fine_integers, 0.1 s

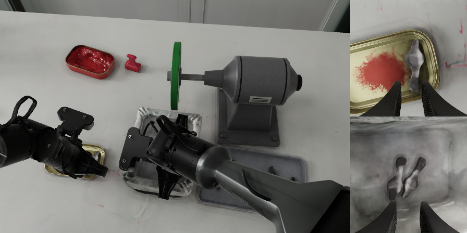R 297 -4 76, 34 2 -94, 93 -14 34, 23. L 278 200 40, 22 -7 -97, -27 -96 1, 21. Camera 1 -38 724, 53 6 -85, 10 -99 0
29657,-372,7633,21873,19013,4063,2316,27770,19980,3951,30481,-4167,3633,2132

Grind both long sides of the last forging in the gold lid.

29664,-360,7615,21875,19010,4038,2358,27779,19789,2655,30446,-4052,3586,2171
